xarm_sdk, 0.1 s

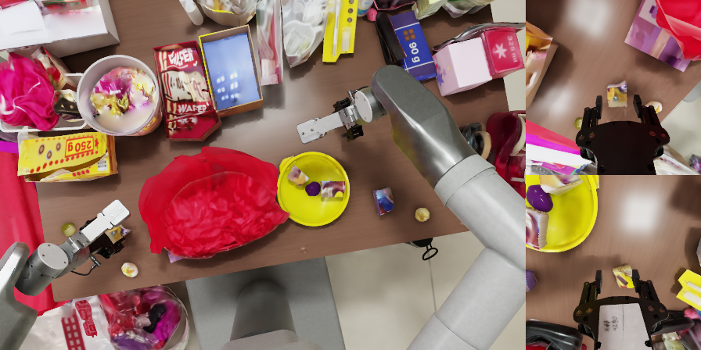R 477 -285 86, 0 13 -99, 98 19 2, 48. L 339 281 81, 14 -22 -97, -85 -52 -1, 50. Camera 358 -74 1175, 4 -1 -100, -20 -98 0
right.set_servo_cartesian([477.2, -284.8, 86.3, 178.7, -7.3, 100.9])
right.set_gripper_position(579)
left.set_servo_cartesian([338.8, 280.9, 80.7, -179.7, -15.1, -58.4])
left.set_gripper_position(610)

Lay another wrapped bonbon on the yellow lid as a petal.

right.set_servo_cartesian([488.7, -299.0, 83.4, 179.4, -7.0, 105.4])
right.set_gripper_position(604)
left.set_servo_cartesian([338.9, 280.7, 80.8, -179.7, -15.0, -58.5])
left.set_gripper_position(618)
